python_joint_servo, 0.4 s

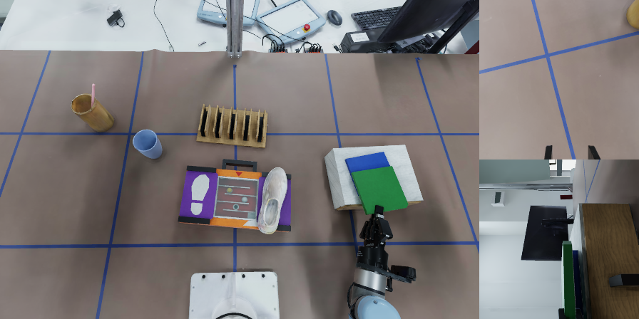R joints -11 -82 107 -176 29 -75, 290 -430 108, 95 -32 0, -1 0 -100, 13. L joints -89 -79 -102 -98 -138 7, 437 797 240, 8 -4 -100, -26 -97 2, 42. Camera 191 -3 820, 35 -2 -94, -2 -100 2
right.servo_j([-0.189, -1.431, 1.866, -3.066, 0.498, -1.312])
right.gripper.move(0.013)
left.servo_j([-1.555, -1.376, -1.785, -1.713, -2.413, 0.122])
left.gripper.move(0.042)

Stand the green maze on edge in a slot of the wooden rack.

right.servo_j([-0.202, -1.451, 1.950, -3.143, 0.510, -1.298])
right.gripper.move(0.000)
left.gripper.move(0.041)
